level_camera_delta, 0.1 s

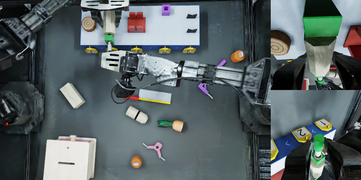R -131 751 174, -56 79 24, -82 -57 -4, 18. L -136 760 296, -1 96 -29, 100 1 0, 40. Camera 868, -6 99 8, 100 6 0

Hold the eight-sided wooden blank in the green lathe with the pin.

R499500501501501500487 L500500500500500500489
